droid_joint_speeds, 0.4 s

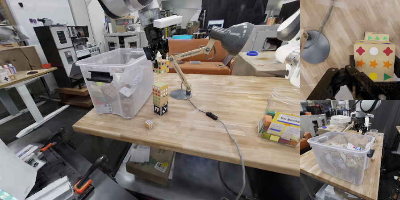R joints -20 16 15 -115 -19 135 -73, 619 -90 262, 9 -18 -98, -98 17 -12, 61. Camera 69 -414 425, 71 51 -49, 56 -83 -5

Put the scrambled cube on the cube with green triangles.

[0.01, 0.05, -0.04, -0.09, -0.08, 0.16, 0.10, 0.77]
